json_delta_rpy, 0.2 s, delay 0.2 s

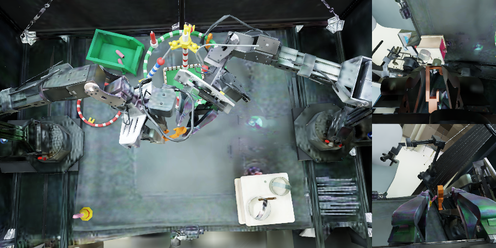R -27 11 408, -84 53 -14, 36 73 58, 32. L -40 67 364, -36 -54 -76, 93 -23 -28, 26. Camera -165 19 1052, 21 -1 -98, -4 -100 0

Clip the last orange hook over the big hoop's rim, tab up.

{"right": {"position": {"x": -3.0, "y": 1.8, "z": -0.1}, "grip": 0.56}, "left": {"grip": 0.00}}
